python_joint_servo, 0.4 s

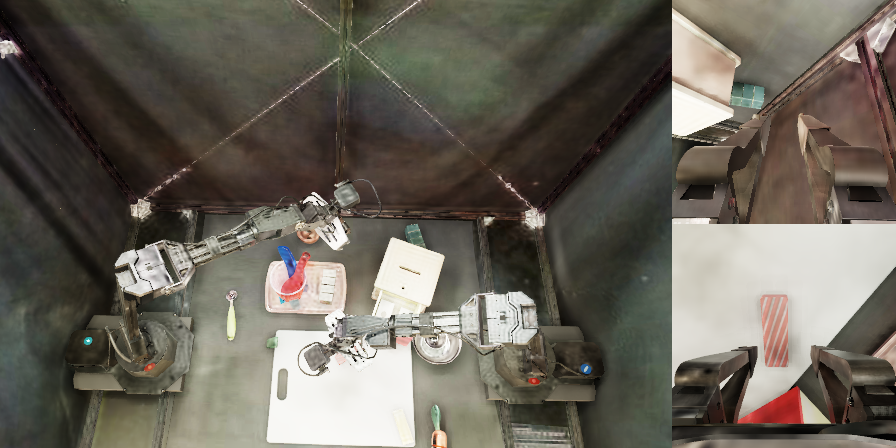R joints -4 24 5 -1 61 -36, 24 -36 49, 1 -2 -100, 84 55 0, 47. L joints 32 19 -4 0 36 -1, 309 -13 174, 33 -52 -79, 84 54 0, 20. Camera -219 11 1253, 44 0 -90, 2 -100 2
right.servo_j([-0.062, 0.419, 0.088, -0.010, 1.071, -0.624])
right.gripper.move(0.047)
left.servo_j([0.560, 0.324, -0.066, -0.003, 0.633, -0.010])
left.gripper.move(0.020)

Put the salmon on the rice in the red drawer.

right.servo_j([-0.052, 0.421, 0.104, -0.008, 1.044, -0.622])
right.gripper.move(0.046)
